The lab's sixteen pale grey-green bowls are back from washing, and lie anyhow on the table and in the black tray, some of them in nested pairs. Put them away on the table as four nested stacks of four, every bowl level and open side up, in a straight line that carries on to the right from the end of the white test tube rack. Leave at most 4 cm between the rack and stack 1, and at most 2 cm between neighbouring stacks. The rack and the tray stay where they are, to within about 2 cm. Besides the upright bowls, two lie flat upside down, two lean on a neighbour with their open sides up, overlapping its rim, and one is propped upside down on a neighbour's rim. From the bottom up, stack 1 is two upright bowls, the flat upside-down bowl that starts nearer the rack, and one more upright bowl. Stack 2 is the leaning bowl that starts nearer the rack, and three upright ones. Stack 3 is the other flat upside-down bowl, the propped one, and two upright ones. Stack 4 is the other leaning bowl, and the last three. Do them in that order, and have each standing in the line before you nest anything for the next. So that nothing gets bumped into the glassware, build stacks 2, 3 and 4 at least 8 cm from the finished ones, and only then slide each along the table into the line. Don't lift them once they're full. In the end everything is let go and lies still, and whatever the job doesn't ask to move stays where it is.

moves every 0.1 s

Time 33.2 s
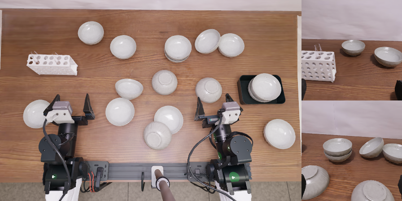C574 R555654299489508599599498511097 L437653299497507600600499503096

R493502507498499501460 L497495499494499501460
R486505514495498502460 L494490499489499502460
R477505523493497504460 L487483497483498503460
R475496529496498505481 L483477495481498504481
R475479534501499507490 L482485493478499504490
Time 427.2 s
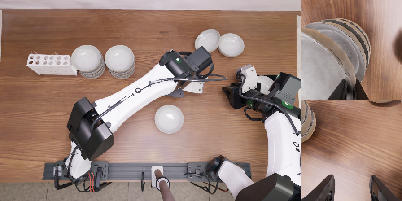C574 R574665310466571562592509539037 L522665313505596529491529405010

L499510499
L499510498
L498512498
L498513498
L498510498
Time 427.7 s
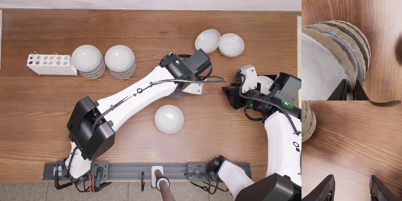C574 R574665310466571562592509539037 L522669313505595529491530405009

L498507498
L498505497
L497505497
L496505496
L496505496
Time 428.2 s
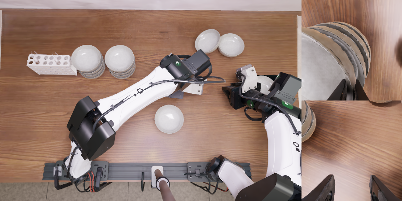C574 R574665310466571562592509539037 L522670313505595529491530405009

L496504497
L498500498
hold
L499499498
L499499498
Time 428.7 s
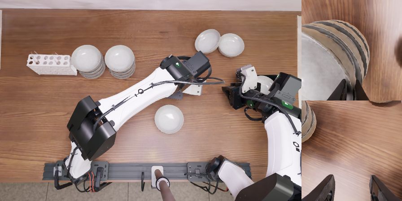C574 R574665310466571562592509539037 L522670313505595530491530405009

L498499498
L498499498
L499499498
L499499499
L499499499
hold
L499498499
hold
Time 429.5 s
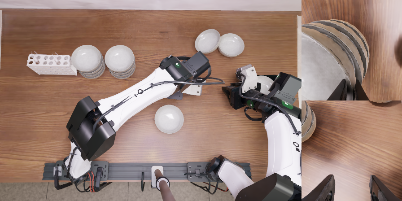C574 R574665310466571562592510539037 L522670313504595530491530405009

hold
hold
hold
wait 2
L501499501501500500529
L501499501501500500529
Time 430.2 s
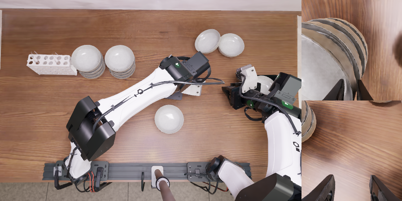C574 R574665310466571562592510539037 L521670312504596529491529405026

L501499501501500499522
L502499502
L502498502
L502499502
R491506501502496501513 L501489498
R483512501504492502513 L501479495
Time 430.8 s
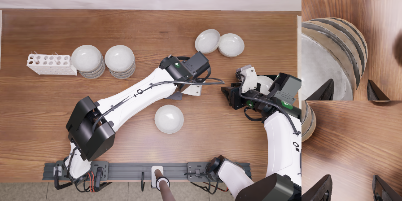C574 R573666310466571561591510539046 L521670312504596529491529405037

R473520502507487503507 L500467491
R465521504511482504500 L500458488
R461521507514479505500 L495464477499504498500
R461520509516478505500 L489475468497507497500
R460518510517478505500 L484494459496509496500
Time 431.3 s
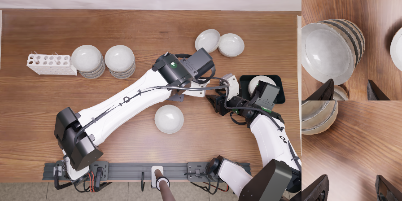C574 R561678308451565558582513555050 L520655306510595531490532406037

R460516511518478505500 L485509457495511495500
R460515512519478505500 L490520459495512494500
R461515512520478505500 L496523463496513491500
R461514514520479505500 L500523466498513489500
R461511517520479505500 L501522466498514488500
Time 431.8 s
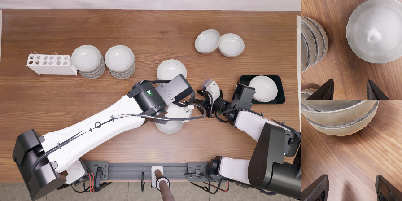C574 R548688309435556552568510573050 L511661290518596523480527406037

R473502515517484504500 L503522468499514488500
R484495512514490503500 L504522469498514488500
R493489509512494502500 L507516480499510490500
R494491506508495501500 L508516482499509491500
R494495503505496502500 L509516484499509491500
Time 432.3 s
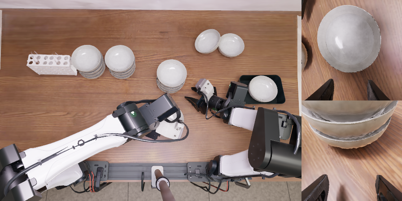C574 R543690313429548551560502580050 L509669278532593518471528408037

R494496501504496502500 L505519481499509492500
R494497501503497501500 L505514486499507494500
R496499500501497501500 L508511490499506494500
R498500500 L509511492499506495500
L507513492499506496500
